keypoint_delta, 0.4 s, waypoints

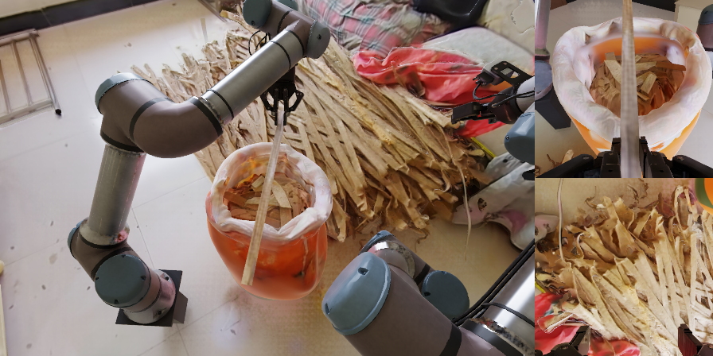R 516 521 506, 2 86 51, -100 1 1, 88. L 55 650 610, -1 72 -69, -98 14 16, 21. Camera 1265, 2 85 53, 100 -2 0

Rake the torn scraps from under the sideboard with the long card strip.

R500500500 L339474555532504502492513515
